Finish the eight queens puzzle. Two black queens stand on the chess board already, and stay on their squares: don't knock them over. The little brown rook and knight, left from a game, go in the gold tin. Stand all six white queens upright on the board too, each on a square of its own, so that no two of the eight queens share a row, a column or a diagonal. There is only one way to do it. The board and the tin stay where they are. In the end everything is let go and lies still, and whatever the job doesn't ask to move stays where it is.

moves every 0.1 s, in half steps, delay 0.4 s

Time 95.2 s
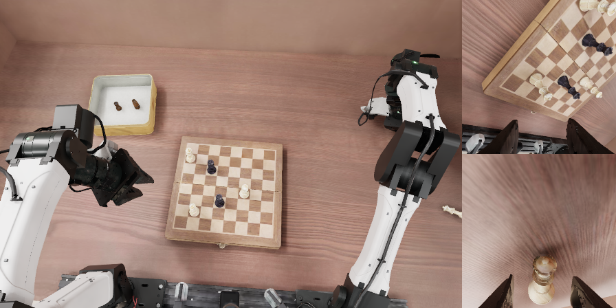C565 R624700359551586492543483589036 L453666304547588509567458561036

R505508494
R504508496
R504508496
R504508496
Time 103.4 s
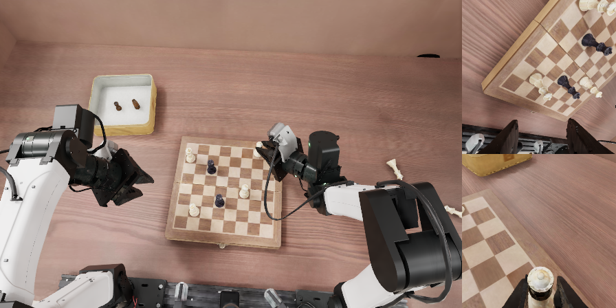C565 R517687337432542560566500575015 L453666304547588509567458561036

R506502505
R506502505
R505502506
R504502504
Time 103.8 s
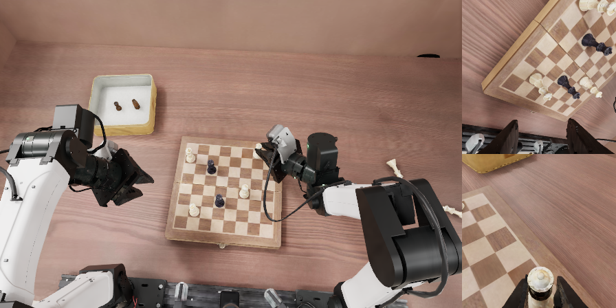C565 R517688337432543560566500575015 L453666304547588509567458561036

hold
hold
hold
hold
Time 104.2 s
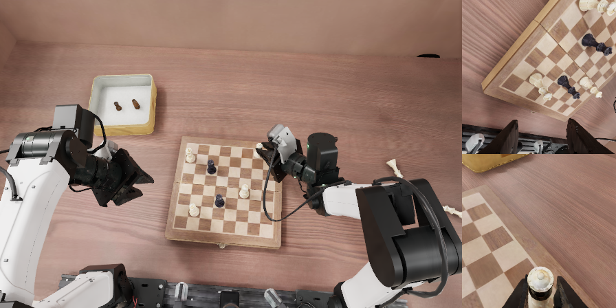C565 R518688338434543561567499574015 L453666304547588509567458561036

R500500500502500502521
R500498500502500502521
R500502498498500500514
hold
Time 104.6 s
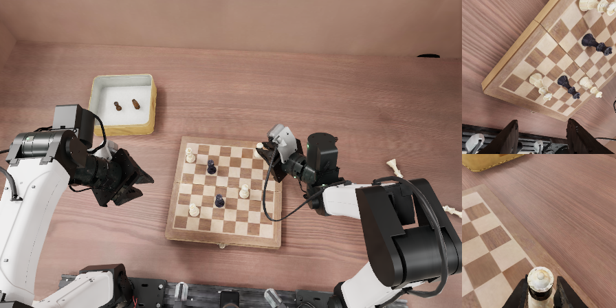C565 R518688338434543561568499574015 L453666304547588509567458561036

R506484495
R509464493
R515436491
R519412492512498503500
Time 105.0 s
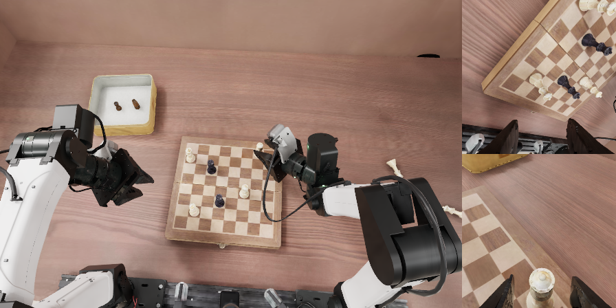C565 R518688338434543561568499573035 L453666304547588509567458561036

R542432494512502501500
R560458495510504499500
R575484487506506497500
R583494481504506498500
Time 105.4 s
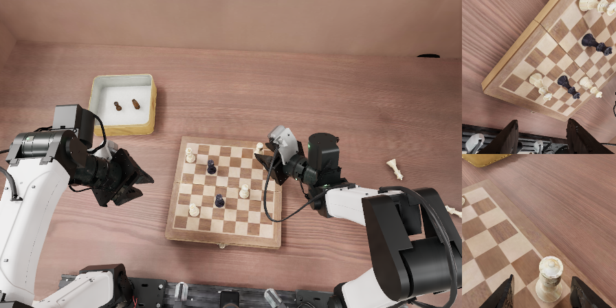C565 R519685335434546559568503573035 L453666304547588509567458561036

R598494477506506495500
R614494474506508495500
R622494471507508493500
R624494471507506493500
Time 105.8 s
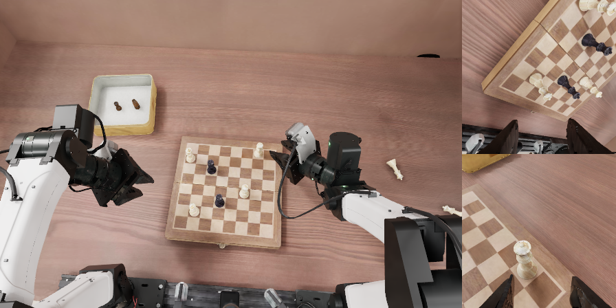C565 R531683333439548563574504568035 L453666304547588509567458561036

R622492471509504493500
R624488477513504491500
R628482489517502486500
R632486493517502486500
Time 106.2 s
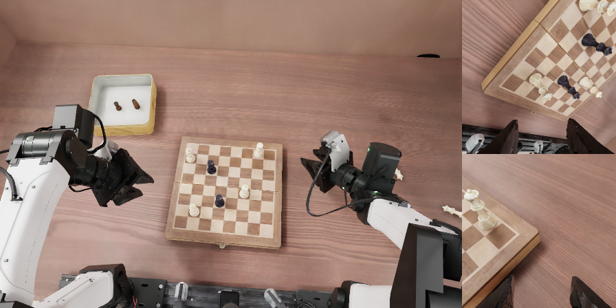C565 R553687328448553567582508557035 L453666304547588509567458561036

R634488490515502485500
R638488490515504483500
R632488493515502483500
R628490493515502483500
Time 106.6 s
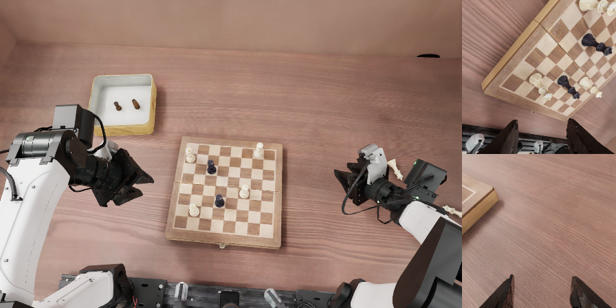C565 R575690322455556569587511548035 L453666304547588509567458561036

R614492494513502483500
R602490493513502483500
R584488497511502485500
R574488498509502487500
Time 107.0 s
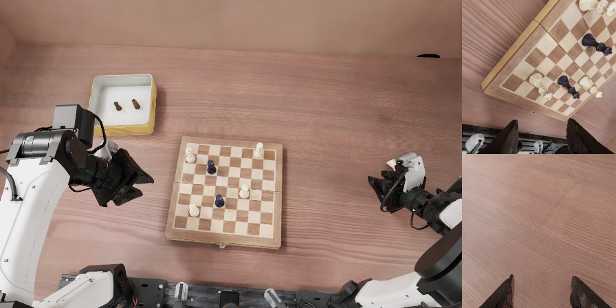C565 R596692319462559571591511540035 L453666304547588509567458561036

R560490499507500489500
R552490499507500491500
R542490498507500491500
R538490499507500491500
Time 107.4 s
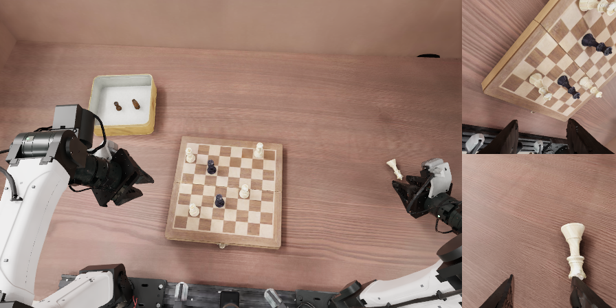C565 R610693317467559573593506537035 L453666304547588509567458561036

R530488501505500494500
R522486504505500494500
R518486504505498494500
R516486503506498495500
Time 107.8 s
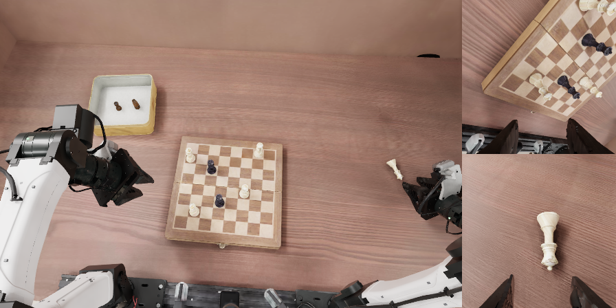C565 R615694316469560574593504535035 L453666304547588509567458561036

R518486502505500494500
R518488504505500494500
R514490503506500495500
R510492503
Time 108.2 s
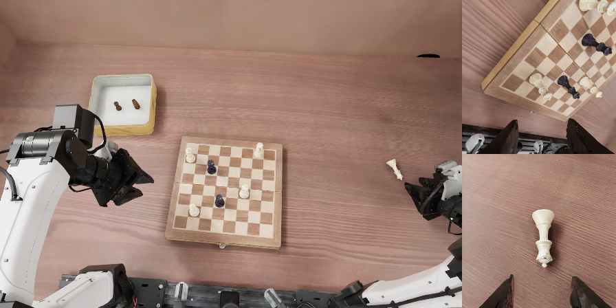C565 R616694316469560574593504536035 L453666304547588509567458561036

R504494502
R500496502
R500496502
hold
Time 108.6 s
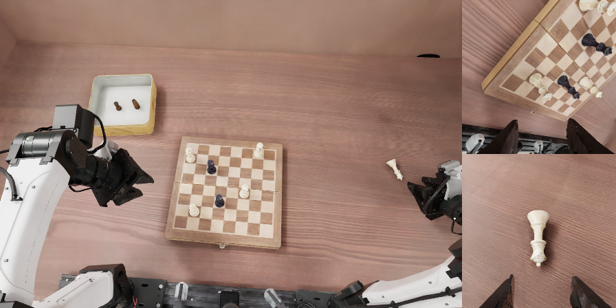C565 R618693316471560575594502535035 L453666304547588509567458561036

hold
hold
hold
hold
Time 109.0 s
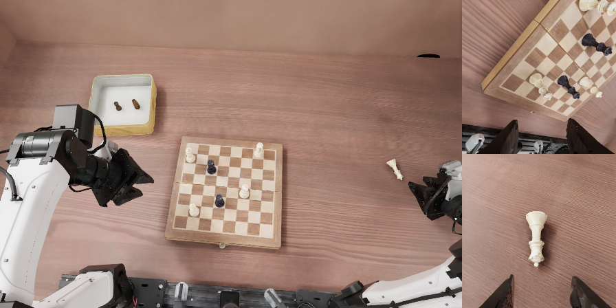C565 R618693316470559575593502536035 L453666304547588509567458561036

R492516519
R485528531500498500500
R469538533495498506500
R456544528491498513500
R458542520489500513500
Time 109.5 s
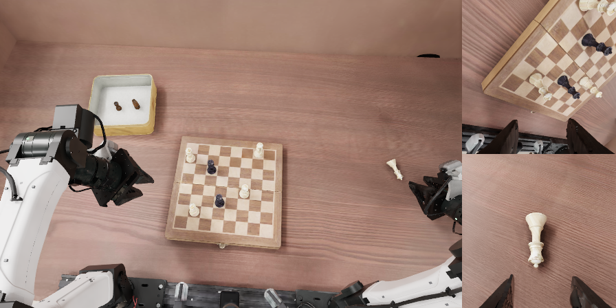C565 R619692317472558577593498536035 L453666304547588509567458561036

R461540511489502513500
R466532503489502513500
R470532501489502511500
R472532502489502509500
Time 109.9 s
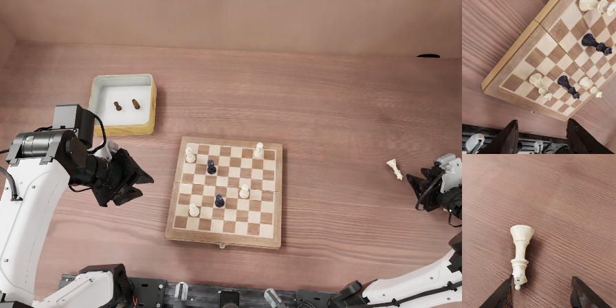C565 R618696324472556578593495538035 L453666304547588509567458561036

R468532505489502509500
R466534505489502509500
R468534505489502509500
R470534501489502511500
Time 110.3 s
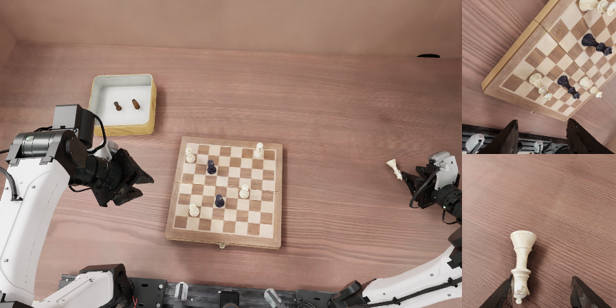C565 R617697326471556578593496537035 L453666304547588509567458561036

R473530494489502509500
R473528492489502509500
R473526492489502509500
R473528490489500509500
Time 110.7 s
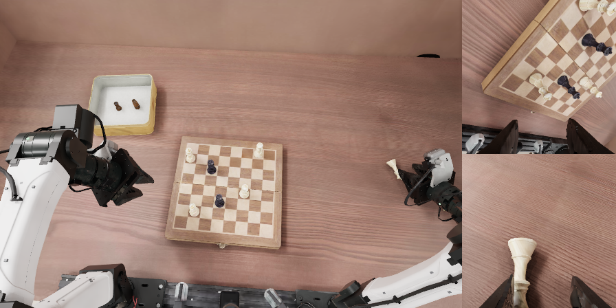C565 R616699328471556578593496537035 L453666304547588509567458561036

R473528490489500507500
R479524492488500505500
R490514495492502503500
hold
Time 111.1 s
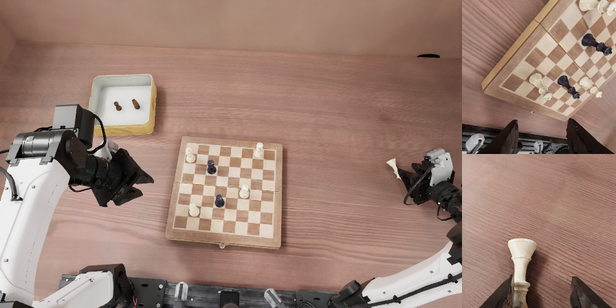C565 R616699328471556578593497537035 L453666304547588509567458561036

hold
R500494500
R500494502
R500494502
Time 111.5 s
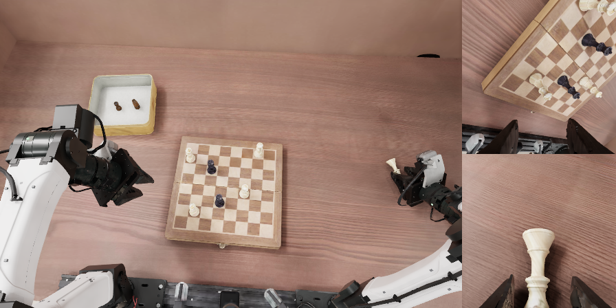C565 R613703327469559575593502537035 L453666304547588509567458561036

R500494502
R500494502
R500494502
R500494502
R500494502
R500494502
R500494502
R500494502
R500494502
R502494500
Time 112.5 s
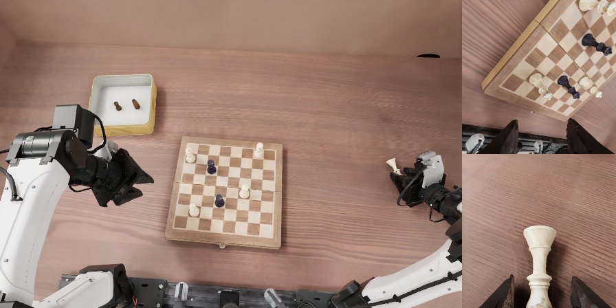C565 R613703327470559575593502537035 L453666304547588509567458561036

R502494500
R502496500
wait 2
R502500500500500502474
R500498500500500502474
R502498500500500500488
R502498500500500500493
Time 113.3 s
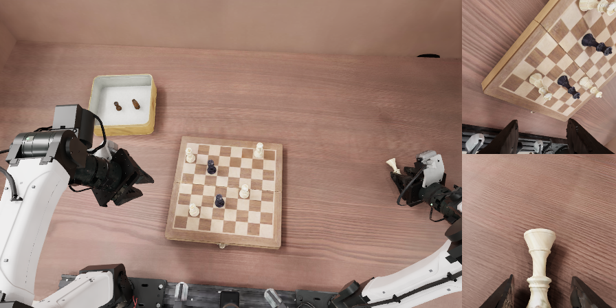C565 R613702327470559575593501537035 L453666304547588509567458561036

R502498500500500500493
R502498500500500500493
hold
R504498502
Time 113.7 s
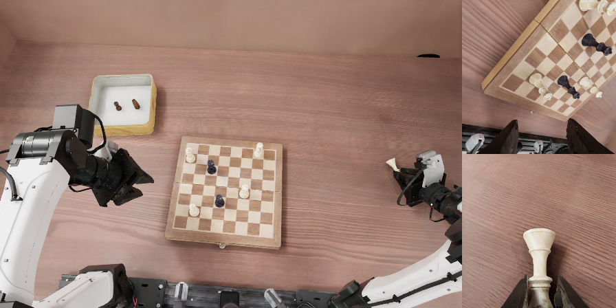C565 R613702327469559575593502537016 L453666304547588509567458561036

R504498502
R504498502
R504498502
R504498502
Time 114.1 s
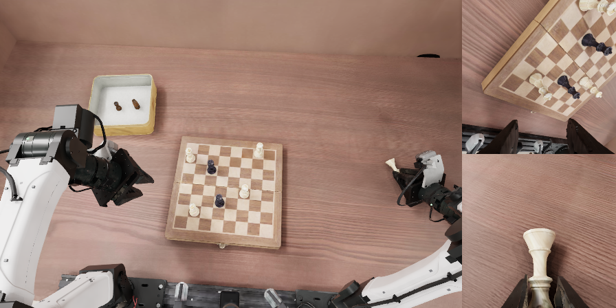C565 R612702327469559574593503537016 L453666304547588509567458561036

R504498502
R504498502
R504498502
R502500502
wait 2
R500484500
R500466500
R486448499492504501490
R474440500486510501490
R446454499470518505490
R421476493457526512490
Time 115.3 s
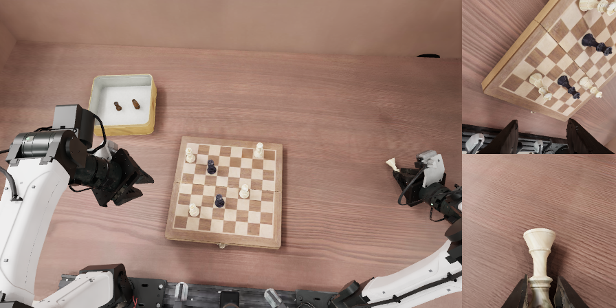C565 R612701326468559574593504537016 L453666304547588509567458561036

R402500482441536519490
R399514473434544524490
R401514470430548522490
R403512470429552520490
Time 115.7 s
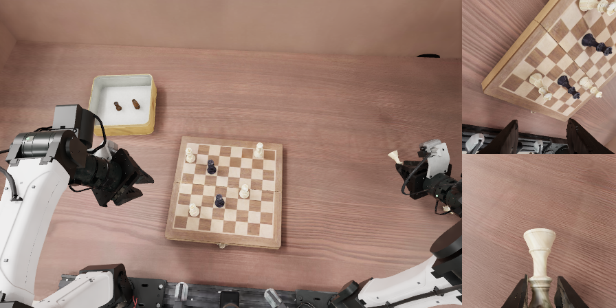C565 R605688328471566570594506533016 L453666304547588509567458561036

R408506476429554516490
R414494485433556510490
R413486492432556508490
R407486492432558508490
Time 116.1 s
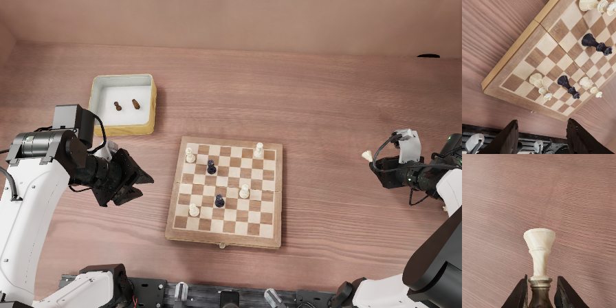C565 R584687324470583546595527514016 L453666304547588509567458561036

R403492494431558510490
R399502489427558510490
R395502489427558510490
R389500492427558510490
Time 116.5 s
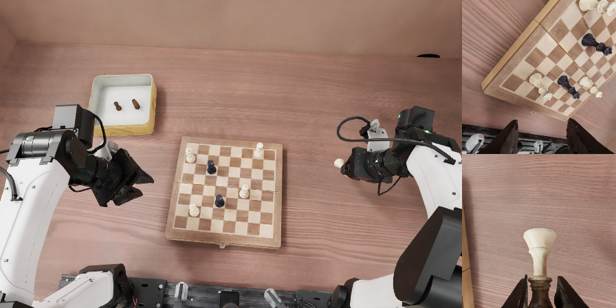C565 R566682321470594518593533485016 L453666304547588509567458561036

R389498494431554512490
R389498494435552512490
R399502495441546511490
R409502494447542511490
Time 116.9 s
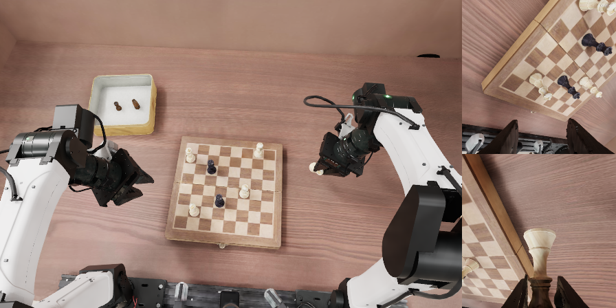C565 R547679319465593489584526453016 L453666304547588509567458561036

R427518494455534510490
R439530495460528507490
R457540494468520505490
R471544494476512502490
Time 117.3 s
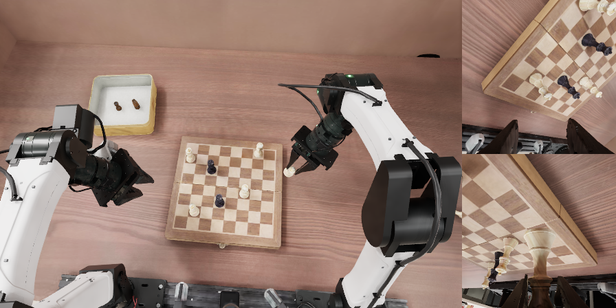C565 R532676318455584471571514431016 L453666304547588509567458561036

R484542495484508499490
R489544493486504499490
R493540489486502497490
R494538482486502497490
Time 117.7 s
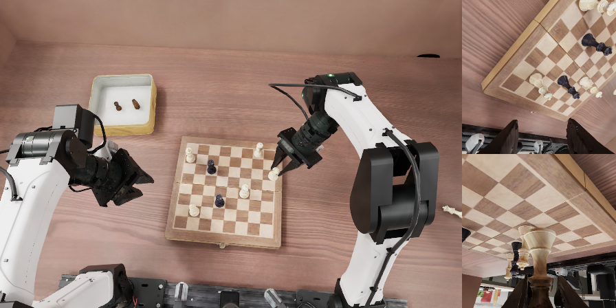C565 R525679318448578465563507422016 L453666304547588509567458561036

R494534482486502497490
R494532480486502497490
R494530482486500497490
R494530482486500497490
